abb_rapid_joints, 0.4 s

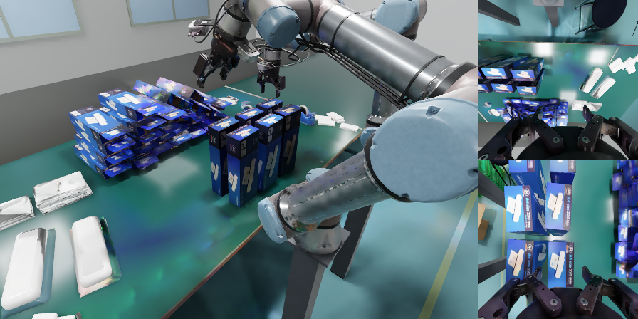R joints 91 -82 100 -108 -90 93, 533 -164 402, 0 0 -100, 100 -3 1, 87. L joints 73 -127 111 -103 -81 -16, 374 373 627, 50 2 -87, -2 100 0, 87. Camera -199 900 874, 55 -63 -56, -75 -66 0
T_ROB_R: MoveAbsJ [90.6,-81.9,99.6,-108.1,-89.6,93.2], vmax, fine, tool0;
T_ROB_R: g_MoveTo 87.3;
T_ROB_L: MoveAbsJ [72.7,-126.8,111.3,-102.7,-80.5,-15.6], vmax, fine, tool0;
T_ROB_L: g_MoveTo 87.2;

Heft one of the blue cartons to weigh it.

T_ROB_R: MoveAbsJ [90.5,-78.7,105.6,-117.1,-89.6,93.6], vmax, fine, tool0;
